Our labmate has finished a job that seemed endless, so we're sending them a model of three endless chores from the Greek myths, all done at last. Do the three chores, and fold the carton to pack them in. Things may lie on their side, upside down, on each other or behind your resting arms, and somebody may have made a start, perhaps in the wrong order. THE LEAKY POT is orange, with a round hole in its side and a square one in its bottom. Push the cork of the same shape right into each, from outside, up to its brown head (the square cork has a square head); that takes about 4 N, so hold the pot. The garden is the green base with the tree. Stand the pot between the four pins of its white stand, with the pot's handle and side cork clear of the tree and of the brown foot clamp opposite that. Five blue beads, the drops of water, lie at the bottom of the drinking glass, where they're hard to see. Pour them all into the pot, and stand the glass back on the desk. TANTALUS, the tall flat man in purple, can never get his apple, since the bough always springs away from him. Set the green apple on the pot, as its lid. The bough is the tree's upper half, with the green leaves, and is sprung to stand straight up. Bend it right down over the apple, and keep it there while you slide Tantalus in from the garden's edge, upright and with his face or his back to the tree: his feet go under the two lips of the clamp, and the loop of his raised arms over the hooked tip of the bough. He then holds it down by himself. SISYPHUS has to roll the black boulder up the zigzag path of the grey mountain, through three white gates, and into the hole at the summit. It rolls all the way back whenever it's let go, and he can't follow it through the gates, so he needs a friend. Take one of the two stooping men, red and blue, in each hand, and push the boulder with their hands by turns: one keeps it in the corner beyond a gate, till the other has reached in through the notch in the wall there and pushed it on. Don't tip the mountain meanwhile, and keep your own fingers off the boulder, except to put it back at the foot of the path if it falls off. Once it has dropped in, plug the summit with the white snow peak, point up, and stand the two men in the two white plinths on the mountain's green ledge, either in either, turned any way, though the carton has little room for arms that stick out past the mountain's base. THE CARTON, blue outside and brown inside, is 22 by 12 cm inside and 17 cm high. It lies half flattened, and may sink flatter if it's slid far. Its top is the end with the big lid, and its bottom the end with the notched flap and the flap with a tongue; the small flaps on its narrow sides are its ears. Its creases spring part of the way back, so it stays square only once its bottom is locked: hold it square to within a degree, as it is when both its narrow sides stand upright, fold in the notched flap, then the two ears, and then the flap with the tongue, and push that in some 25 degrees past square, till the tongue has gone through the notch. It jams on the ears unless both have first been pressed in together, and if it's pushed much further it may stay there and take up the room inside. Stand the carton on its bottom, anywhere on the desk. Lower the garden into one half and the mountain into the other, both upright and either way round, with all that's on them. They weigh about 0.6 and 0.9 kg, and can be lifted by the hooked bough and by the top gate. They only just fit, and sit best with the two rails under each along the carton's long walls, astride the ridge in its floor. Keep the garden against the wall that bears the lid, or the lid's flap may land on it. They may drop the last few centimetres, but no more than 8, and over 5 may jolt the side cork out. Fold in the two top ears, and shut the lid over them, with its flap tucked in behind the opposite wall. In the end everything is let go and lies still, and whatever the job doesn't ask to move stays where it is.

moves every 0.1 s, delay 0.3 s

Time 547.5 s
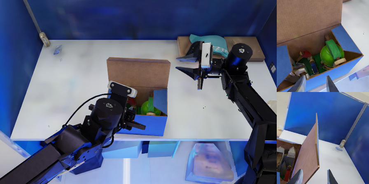C556 R532638375401500512511460591027 L494646337536555575591499458024

L495506498498499503500
L495506498498499503500
L495506498498499503500
L495506498497499503500
L495506498497499503500
L497505498
L498506499
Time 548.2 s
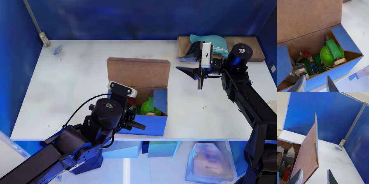C556 R533638375401500513512460591027 L494646337536555575591499458024

L497505499
L497505499
L498505499
L498505499
L498505498
L498505498
R494499501 L497505499
R488499502 L497505499
R485499503500500501500 L497505499
R486499502 L497505499
R490500502 L498505499
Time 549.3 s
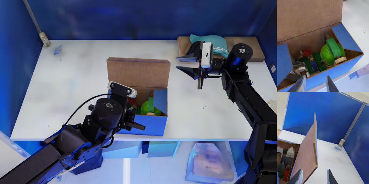C556 R532638376401500514513461591027 L493646336535556575591499458024

R494502503 L498505498
R494503503 L498505498
R492503503 L497505499
R491503503 L497505499
R491503503 L497505499
